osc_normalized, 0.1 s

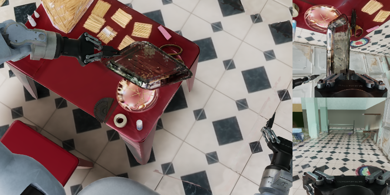R 547 -221 158, 96 11 -24, 12 -99 2, 103. L 435 312 223, 52 -72 -46, 84 53 12, 7. Camera 122 26 1210, 23 14 -96, 52 -85 0

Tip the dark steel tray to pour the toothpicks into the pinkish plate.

[0.000, 0.000, 0.000, 0.000, 0.000, 0.000, -1.00, -0.012, -0.005, 0.005, 0.012, -0.023, 0.008, 1.00]
